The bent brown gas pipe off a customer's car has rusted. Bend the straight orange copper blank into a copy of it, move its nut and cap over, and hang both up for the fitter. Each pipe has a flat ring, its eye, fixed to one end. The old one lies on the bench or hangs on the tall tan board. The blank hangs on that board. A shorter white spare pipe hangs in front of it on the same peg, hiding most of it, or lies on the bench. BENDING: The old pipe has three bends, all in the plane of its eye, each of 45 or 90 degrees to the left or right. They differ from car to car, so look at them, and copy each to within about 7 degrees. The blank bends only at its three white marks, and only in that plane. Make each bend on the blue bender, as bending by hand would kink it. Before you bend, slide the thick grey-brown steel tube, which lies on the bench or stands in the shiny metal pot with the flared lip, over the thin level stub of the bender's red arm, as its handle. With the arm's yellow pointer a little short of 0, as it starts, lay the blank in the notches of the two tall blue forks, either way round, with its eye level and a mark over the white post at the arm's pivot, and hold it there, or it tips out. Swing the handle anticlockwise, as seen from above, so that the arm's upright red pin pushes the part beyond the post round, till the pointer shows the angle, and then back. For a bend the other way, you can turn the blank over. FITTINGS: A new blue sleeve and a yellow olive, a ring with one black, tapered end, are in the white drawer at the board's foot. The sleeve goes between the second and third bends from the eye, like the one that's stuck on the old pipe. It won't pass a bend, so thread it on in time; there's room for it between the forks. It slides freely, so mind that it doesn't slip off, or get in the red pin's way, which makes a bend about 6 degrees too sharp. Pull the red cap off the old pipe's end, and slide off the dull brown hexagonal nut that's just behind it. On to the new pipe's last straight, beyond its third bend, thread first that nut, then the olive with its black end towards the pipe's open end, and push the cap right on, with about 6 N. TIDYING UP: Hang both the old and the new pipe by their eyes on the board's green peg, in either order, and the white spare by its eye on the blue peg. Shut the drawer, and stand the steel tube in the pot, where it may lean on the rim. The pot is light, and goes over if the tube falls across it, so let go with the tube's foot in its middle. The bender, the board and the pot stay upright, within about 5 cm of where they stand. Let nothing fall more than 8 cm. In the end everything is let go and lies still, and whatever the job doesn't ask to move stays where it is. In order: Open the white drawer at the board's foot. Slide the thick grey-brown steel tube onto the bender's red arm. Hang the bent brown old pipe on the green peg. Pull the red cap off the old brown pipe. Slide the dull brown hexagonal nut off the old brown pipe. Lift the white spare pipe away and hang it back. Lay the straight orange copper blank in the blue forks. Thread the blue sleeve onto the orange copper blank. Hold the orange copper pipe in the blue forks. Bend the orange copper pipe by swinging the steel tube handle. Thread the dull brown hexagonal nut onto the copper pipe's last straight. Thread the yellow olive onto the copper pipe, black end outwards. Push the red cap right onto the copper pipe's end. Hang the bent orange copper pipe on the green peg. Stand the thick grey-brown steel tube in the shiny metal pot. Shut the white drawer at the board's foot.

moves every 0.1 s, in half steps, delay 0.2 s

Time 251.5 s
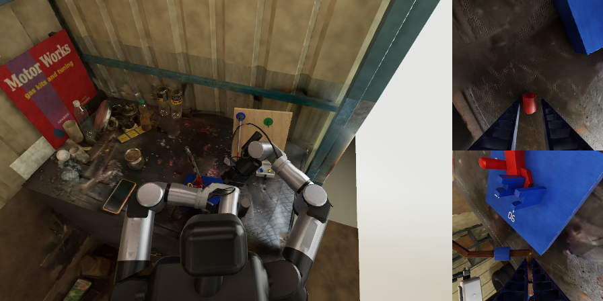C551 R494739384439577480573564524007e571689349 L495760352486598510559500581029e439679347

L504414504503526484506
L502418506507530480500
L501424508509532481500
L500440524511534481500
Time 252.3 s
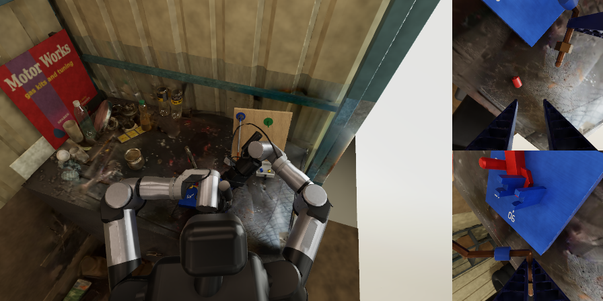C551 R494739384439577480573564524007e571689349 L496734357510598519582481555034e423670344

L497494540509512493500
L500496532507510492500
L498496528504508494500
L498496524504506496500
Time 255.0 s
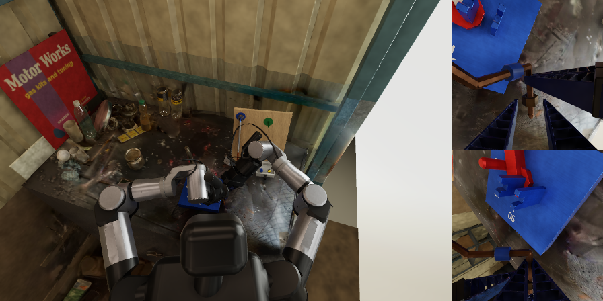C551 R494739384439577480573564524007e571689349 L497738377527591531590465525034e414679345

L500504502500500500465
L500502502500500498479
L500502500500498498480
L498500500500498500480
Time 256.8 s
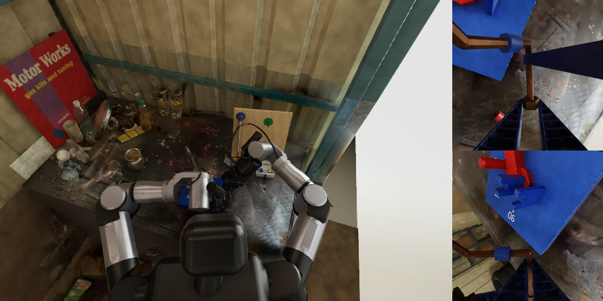C551 R494739384439577480573564524007e571689349 L499740371527591531589464527021e415679345

L516514449505526488490
L518514451505532484490
R527500512504512498494 L515516455503532488490
R554498524508526497494 L515516457502530494490
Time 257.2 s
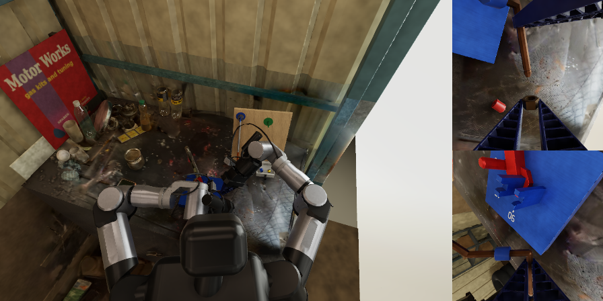C551 R494739384439577480573564524007e571689349 L502742362535589530590459515021e412681344

R553500520506522496494 L512510469502522496490e492528499
R549500516506520496494 L512512475500522500490e504524504
R559498522508526497494 L514516473500528504490
R553498520506522496494 L513512481500520504490
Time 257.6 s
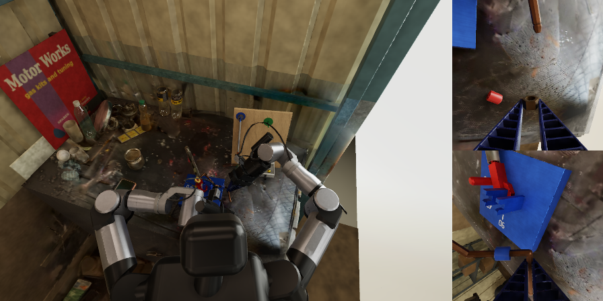C551 R503739388438578492577562516007e581686344 L505745354546586523589455493021e408686344

R549500518506522496494 L511514491499518512490
R558500524508530497494 L510516497501522520490
R547500519506522496494 L508510503501514516490
R537500517504522498494e524500474 L508510507503512518490
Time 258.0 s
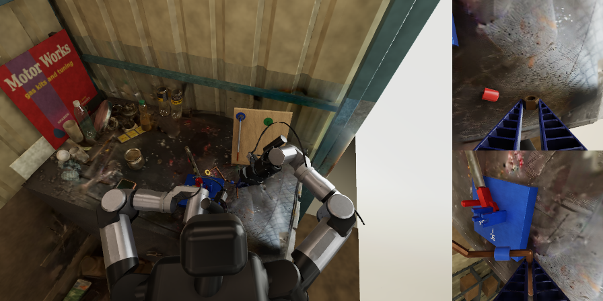C551 R512738393440580506580560506007e588684338 L507748350544588516589459480021e412688345

R542498525506532498494 L508514507504518526490
R542496529508536501494 L511514509506518530490
R528498526508534503494 L509512515508516533490
R524502526506534502494 L507514513508514531490
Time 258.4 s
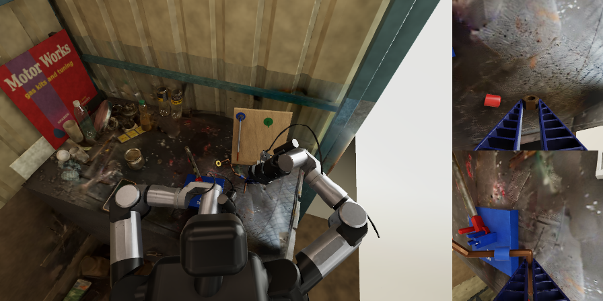C551 R523737399445579525580559489007e596682329 L509751351529595512591477466021e425685348

R519500521506532504494 L507514513506512527490
R509500513504520502495 L503512508505508518490
R508504507502512500495 L502512504503502508490
R505502508502512502495 L500516502
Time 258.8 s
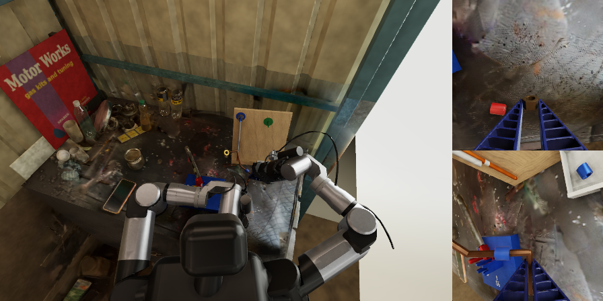C551 R528736405450576542574562473007e599679324 L510754353511598515590497457021e439682347

R506500506502510502494 L502516500
R504502504502508502494 L502516500
R506502506502508502495 L502514500
R506504504502508500494 L500516500
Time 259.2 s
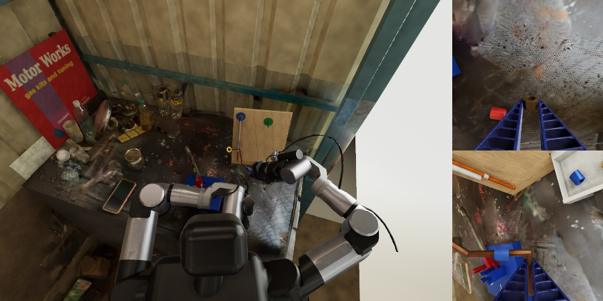C551 R529735407453575546570564469007e600679322 L510756354508598516590500456021e442682347

R506502504502510500495 L502516498500502502490
L500510498
L500504498
hold
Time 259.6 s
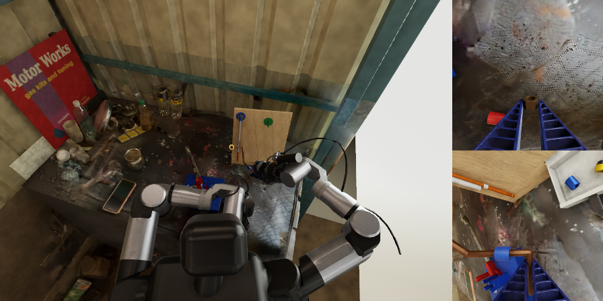C551 R530735408455573551567565465007e601678321 L511759354508598516590500456021e442683347

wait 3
R507498513506514506494 L500504500
R516496525511528511494 L500508500
R518500523511532513494 L500510500
R512500523511530515494 L502510498
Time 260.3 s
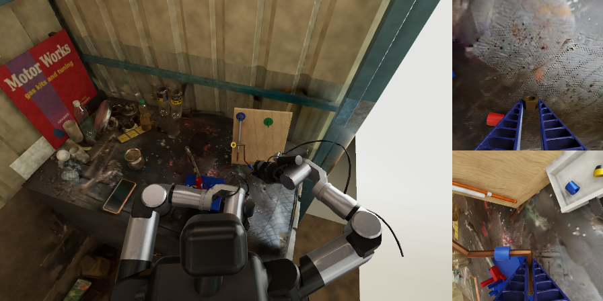C551 R530735410456571555564568463007e601678320 L510759354507598516589501455021e443683347

R512500523513530515494 L502506496498500498514
R513500521515530513495 L502502496498500498506
R511500519515530513495 L502500500500500500513
R511498519515528515495 L502500500500500500507
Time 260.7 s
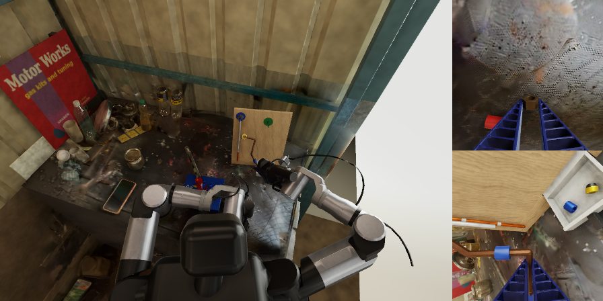C551 R535733417466559573544579456007e603677317 L510761354508598516589500455025e442684348

R511498519517528513495 L500470504502500498505
R511500517519528511495 L495440508
R502502506512514507495 L499452508
R504502504508512507495 L488468527512498495491
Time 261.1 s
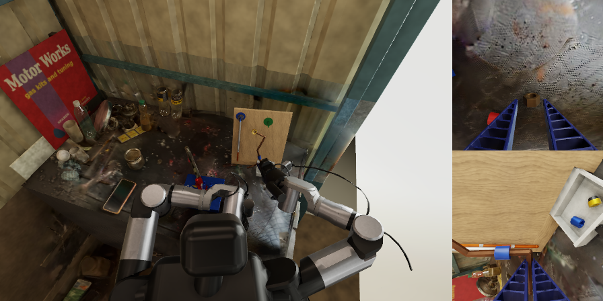C551 R538732422479546587526588460007e604682317 L510757354508598516590500455034e441683347

R511494513513518509495 L472468548521496491491
R505500510513518509495 L472466550521496491494
R507502509514518507495e493550514 L473470546519498491500
R507498511514520507495 L470468552521498489500
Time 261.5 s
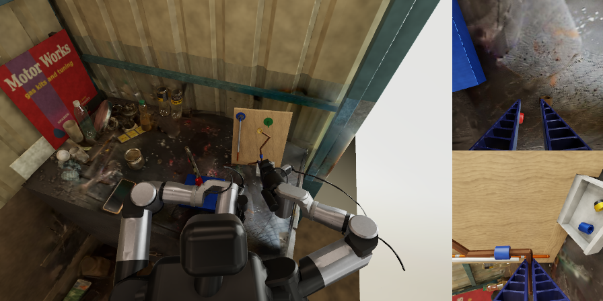C551 R540731424487536592516593466007e603688319 L506750361511596526590501457027e435678347

R507500509511518509495 L470472550521498489500
R504500506508510507495 L482484529512500495500
R505502508506508504495 L484488523510500497500
R507500515506510502495 L484486527512498495500
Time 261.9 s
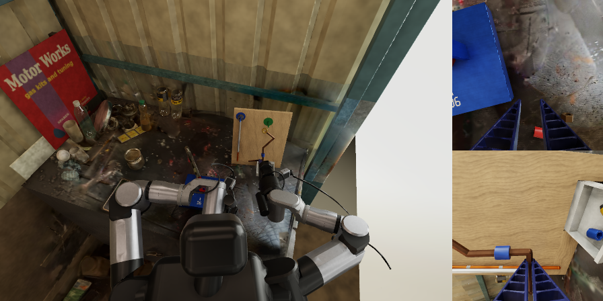C551 R541731426497527596507596473007e601697322 L500744371516591539591502459026e425676346

R507502515506510502495 L482488525510498495500
R507502513506508502495 L487492519506500496500e478510498
R507504511504506502495 L491494515506500496500e484510499
R507504509 L493492512504498496500
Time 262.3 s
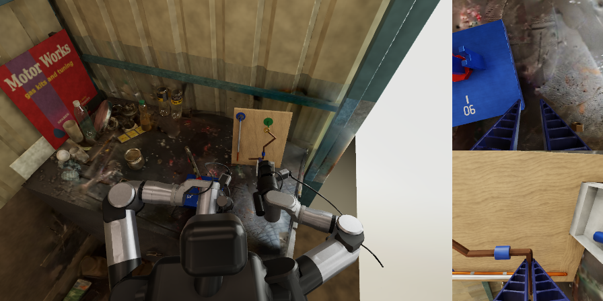C551 R542730428502523597504597477007e599701324 L497742377518587546592502460026e421675345

R506502506502504502495 L495492510504498496500
R506502506 L495494510
R504504506502504502494 L495494508504500498500
R506502506 L495494510
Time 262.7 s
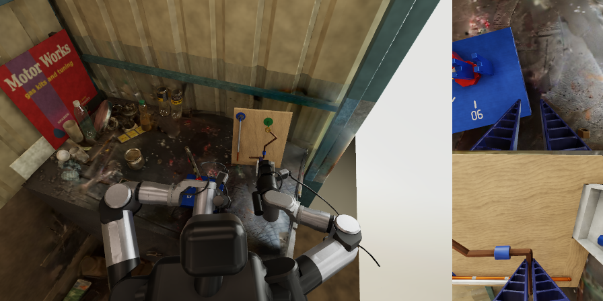C551 R542730430504521598502598479007e598703325 L495741379519585549592502461026e418676345

R504502504502504500494 L497496508502500498500
R506502502 L498498506
R502504500
R504502500
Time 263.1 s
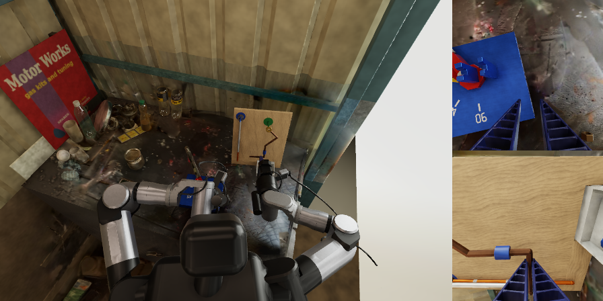C551 R543730431506519598501598481007e598704326 L494740381520584551592503461026e417676345

hold
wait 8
R500502506498502500494
R499502510496504500494
R497498512498504500494
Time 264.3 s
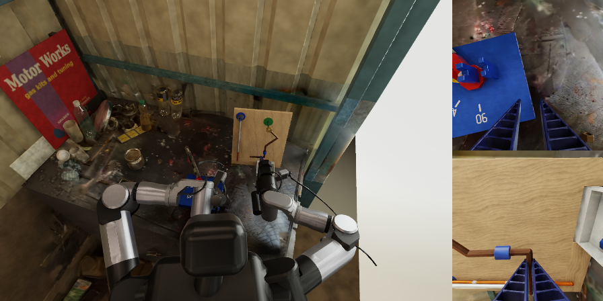C551 R543731431507520598501598480007e597705326 L494740381520584551592502461026e416676345

R497498512
R499500512500502500494
R499502510
R499502512
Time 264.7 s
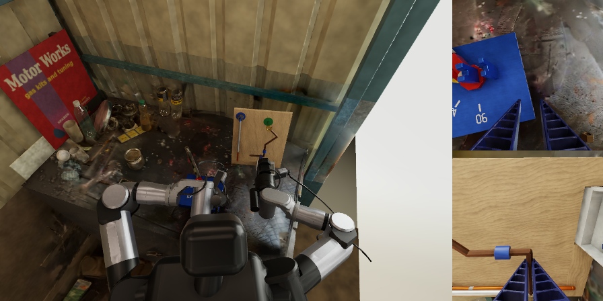C551 R543731433509521597500598479007e596706328 L494740381520584551592502461026e416676345

R501502512
R499500512
R499502512
R499502512
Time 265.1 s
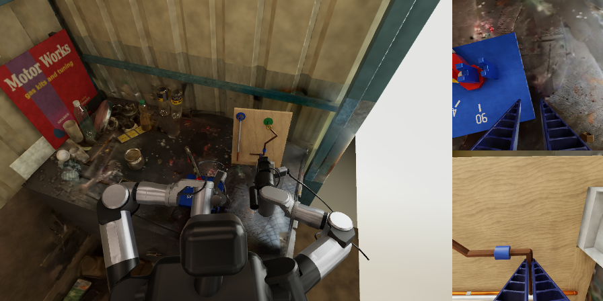C551 R543732436510521597500598479007e595706329 L494740381520584551592502461026e416676345

R499502510
R499502510
R499502512
R501500512
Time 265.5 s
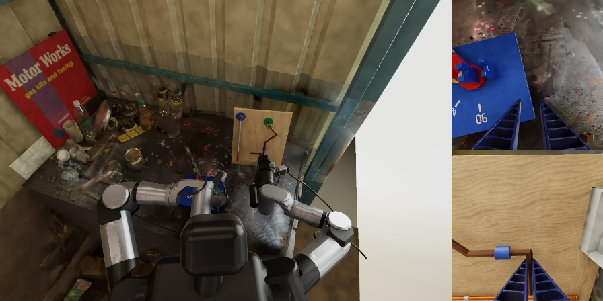C551 R544732437510521597500598479007e594707330 L494740381520584551592502461026e416676345

R499500512
R499502512
R499502510
R499502510
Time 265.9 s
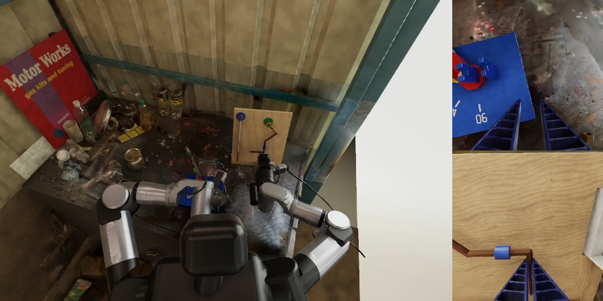C551 R544732440510521597500598479007e593707331 L494740381520584551592502461026e416676345

R499502512
R499502510
R499502508
R499504508
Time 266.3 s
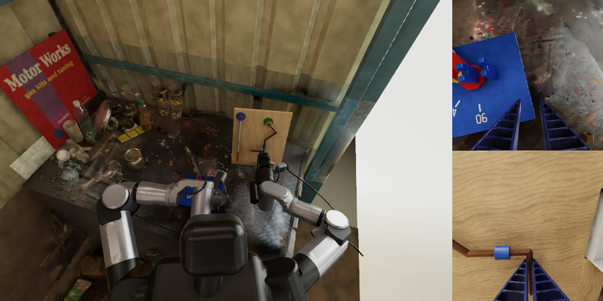C551 R544733442510521597500598479007e592708332 L494740381520584551592502461026e416676345

R500504504
hold
hold
hold
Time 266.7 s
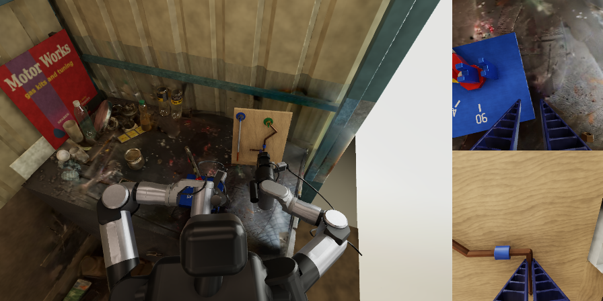C551 R544733443510521597500598479007e592708332 L494740381520584551592502461026e416676345

R498502500498500500514 L486488523510498495500
R498502500498500500507 L470476548521498491500
L462474555523496492500
R500498500500500498505 L464476552521496491500
R500498500500500498507 L464476552521496491500
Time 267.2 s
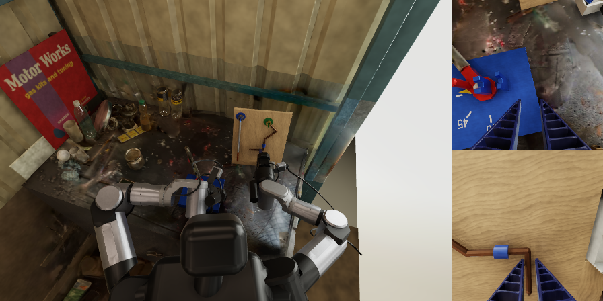C551 R544734443510522597500598478015e592708332 L490736388523577560592502462026e411676343

L462476553521496491500
R500500500500500500511 L462478553521496491500
R500500500500500500510 L460478555521496491500e459526483
R500498500500500500506 L462478553521496491500e461530483
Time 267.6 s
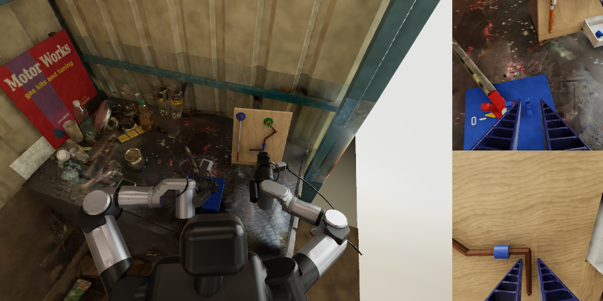C551 R544734443510522597501598478022e592708332 L483729400526564572593502464026e402678340

R497494480 L464476554521496489500
R495490460 L464476554521498489500
R492488449 L462476555521496489500
R489486463500498494500 L460474557523494490500
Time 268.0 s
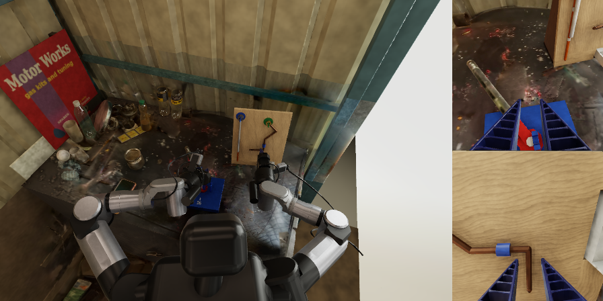C551 R544733441510522597501598478030e592707332 L476723411529549582594502466026e394683336

R486486477499496486500 L462474557523496492500
R485486483499496484500 L460476555521496491500
R480482495498494476500 L476488532511496493500
R476482504496492466500 L489502509
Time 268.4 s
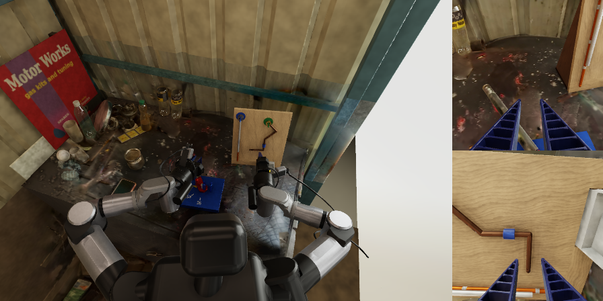C551 R542731434510522597508597478030e594705331 L469717423530532590595501468026e389686333

R473476510497492464500e480494523
R475480510497492464500e480494523
R475476510498492466500
R477478510497492464500
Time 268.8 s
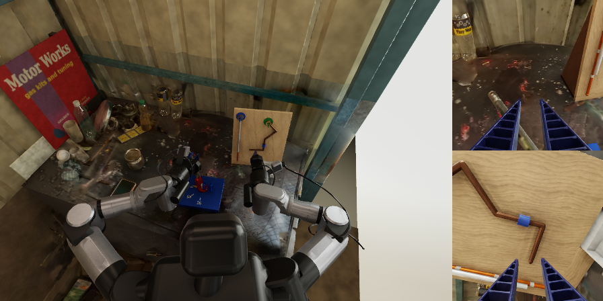C551 R537727434510522597533591476030e591703334 L466716426529529591595500470026e388688332

R475478510497492464500
R475478510497492464500
R475480510497492464500
R475478512497494462500
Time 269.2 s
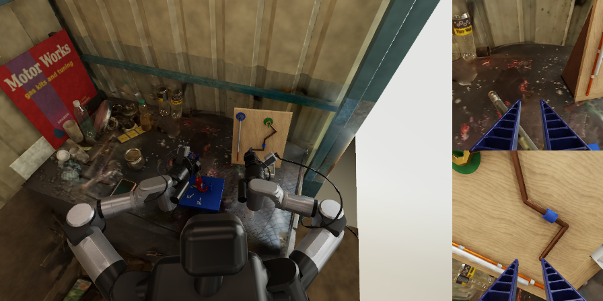C551 R533723436510522597558578476030e587699339 L466716426529529591595500470026e388688332

R475478510497494462500e470492522
R473478510497492464500e473492518
R477478510496492466500
R477476512497492464500
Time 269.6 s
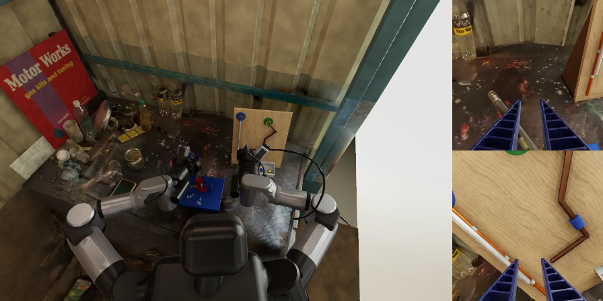C551 R528720438511522597577560478030e581696343 L466717426529529591595500470026e388688332

R475478510497492462500
R475480510497492464500
R477482510496494468500
R483482509498496472500
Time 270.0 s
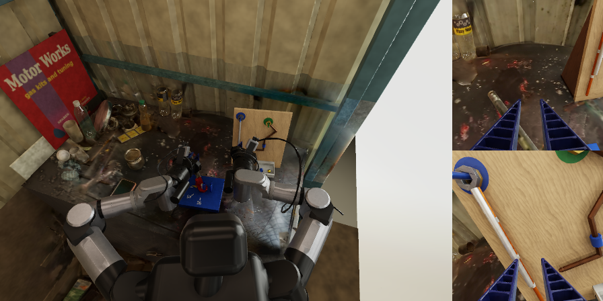C551 R523716440511521597591536481030e576692347 L466717426529529591595500470026e388688332

R485486507498496478500
R494492504499498488500
R494492504501498490500e492504503
R492494503499498486500e490504505
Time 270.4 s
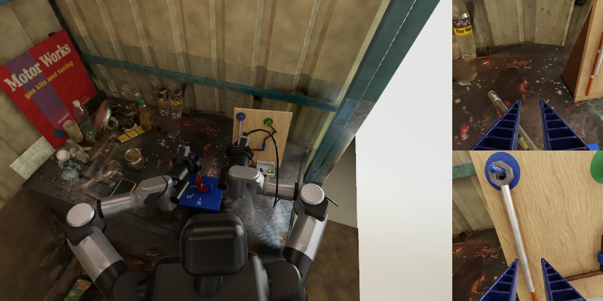C551 R519712442512521597598515485030e571689349 L466717426529529591595500470026e388688332

R490494503499496486500
R492490503499496486500
R490492505499498486500
R492494503499498492500
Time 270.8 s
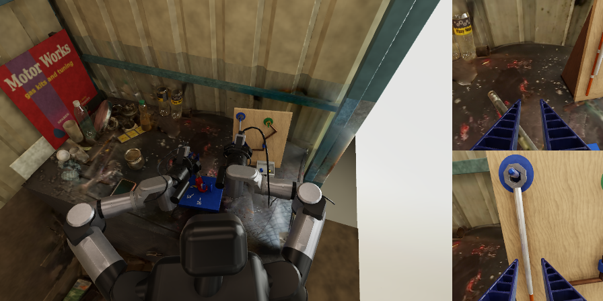C551 R517711443512521597599505487030e569688350 L466717426529529591595500470026e388688332

hold
hold
hold
hold
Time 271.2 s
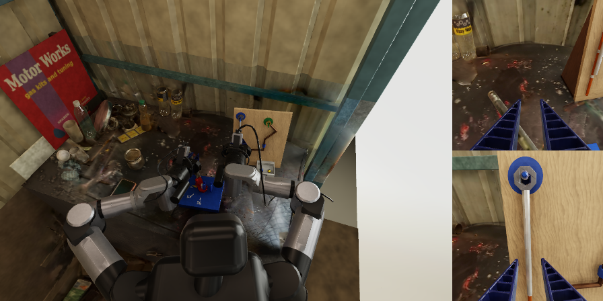C551 R516711443512521597599500488030e567687351 L466717426529529591595500470026e388688332

R501500512500500500490
R500502522500500500490
R502504522500500500494
R501504518
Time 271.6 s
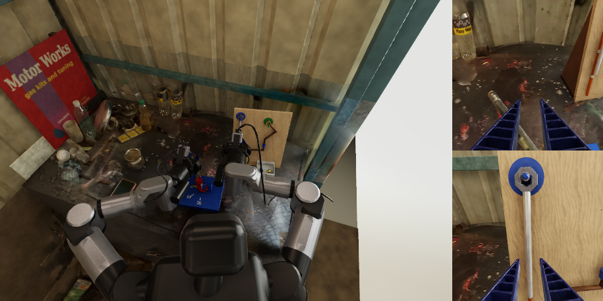C551 R516710445512521597599500488024e567687351 L466717426529529591595500470026e388688332

R501504516
R501504514
R501502510
R501504508
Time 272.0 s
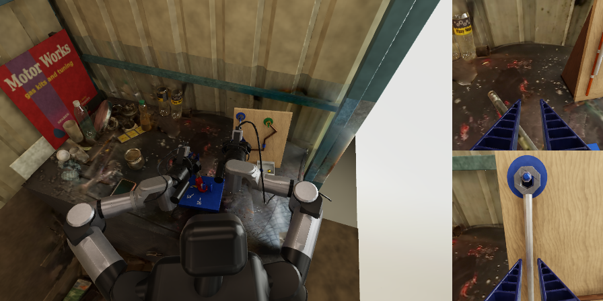C551 R517711448511521597599500488021e566688351 L466717426529529591595500470026e388688332

R501504510
R501504510
R502504506500500500480
R500504502500500500480
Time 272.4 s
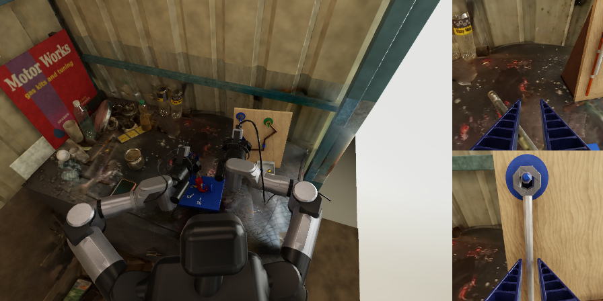C551 R517711450511521597599500488021e566688351 L466717426529529591595500470026e388688332

R500502500500500500492
R500502500500500500493
R500502500500500500493
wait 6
R500500498
R500496494
R497494480
R496492470
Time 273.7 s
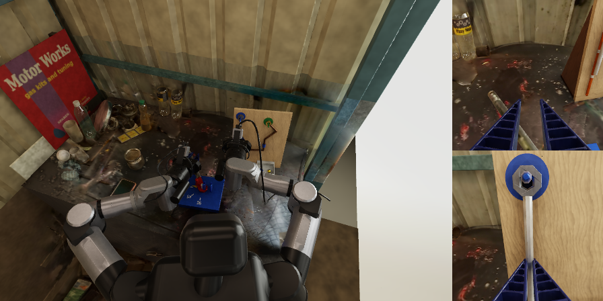C551 R517711451511521597599500489009e565688352 L466717426529529591595500470026e388688332

R494490466
R495490464
R504490468 L529502510502498500500
R512492475500496500493 L557506520504494500500
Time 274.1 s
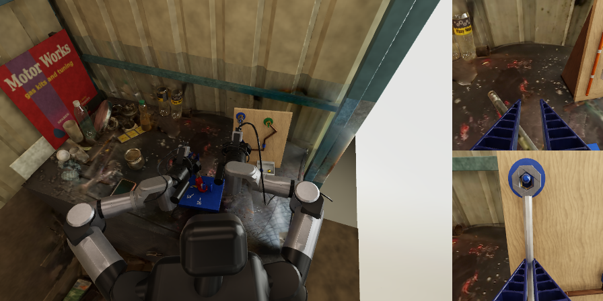C551 R516710445511521597599500488009e567687351 L466717426529529591595500470026e389688333

R518494479 L565506521504494500500
R537494483500490500493 L559506522502492500500
R555492486500482502493 L562504525504492500500
R567492489500484500493 L563504523504494500500
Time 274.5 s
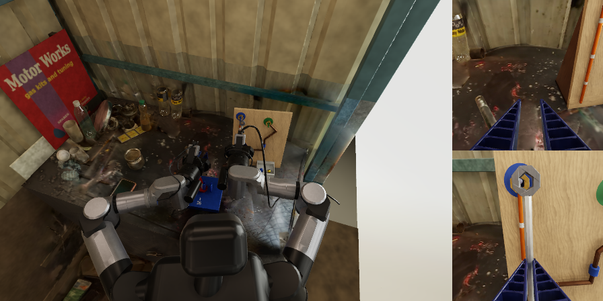C551 R519709440508521597600500492009e573686348 L477718429526528593596500473026e399692340

R561494486500484500493e579496437 L559506522504492500500e572528525
R565496487500482500493e575494427 L560504524504492500500e579528522
R569494489500484500493 L561506522502492500500
R567494489500484500493 L556504526504492500500
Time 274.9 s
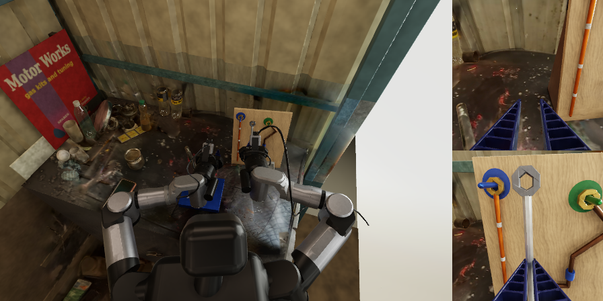C551 R532707437496521598600500504009e590683336 L490719433521525594598500478026e414696346

R567494489500482500493 L560502524506492500500
R565496491500486500493 L553506522504492500500
R544496495500492500493 L531500514502494500500
R518500499 L523500514
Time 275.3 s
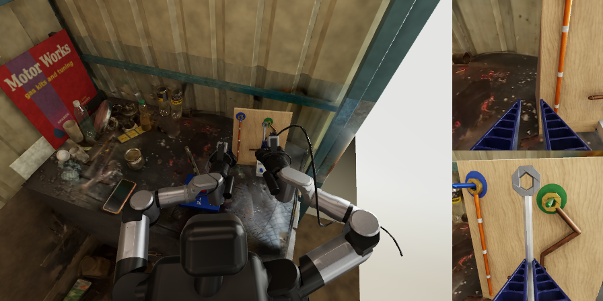C551 R545706435483521596598500517009e601678321 L503721438517523596599500483026e430699348

L527500512504496500500
L531500510
L523500510
L515498509502496502500
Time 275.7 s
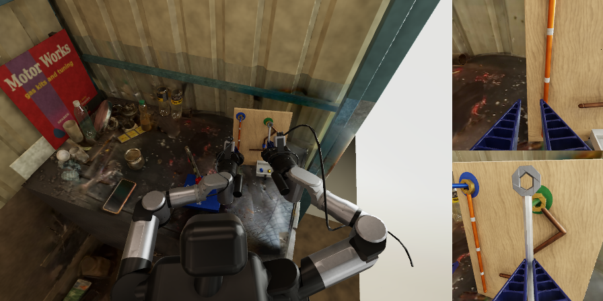C551 R549706435481521596598500520009e603677316 L510722440514522597599499486026e439700348

L514498507
L512498505
L510496507
L512496505
